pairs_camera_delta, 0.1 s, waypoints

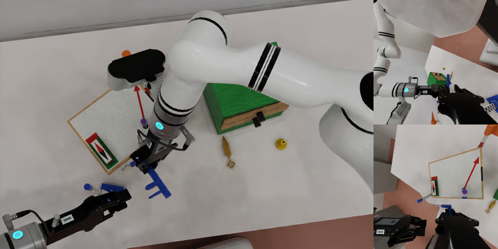R -72 78 727, -27 55 79, 77 -37 52, 12. L -114 132 660, 79 -28 55, -31 60 74, 26. Camera 935, 0 -26 -97

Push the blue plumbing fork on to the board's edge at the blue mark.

R: position x=-11 y=+0 z=-11 rotation rx=-0.5 ry=+0.0 rz=+0.2 grip=-12 | L: position x=+2 y=+3 z=+2 rotation rx=-0.1 ry=+0.4 rz=-0.1 grip=+1
